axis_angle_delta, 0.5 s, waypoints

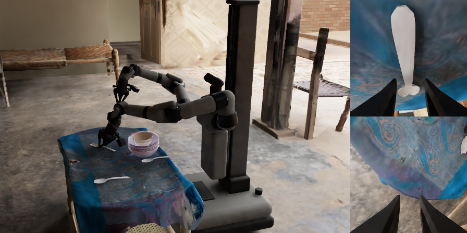R 474 -361 172, 27 27 -93, 66 64 38, 24. L 612 -125 20, 44 -24 -87, 69 70 16, 34. Base. Camera 788 1733 846, -28 -90 -34, -95 30 0

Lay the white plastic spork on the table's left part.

right position: 0.0 0.0 0.0; rotation: -0.72 0.20 0.67 0.6; gripper: 2.5
left position: -0.3 -0.4 -0.3; rotation: -0.39 0.86 -0.32 0.4; gripper: 0.0
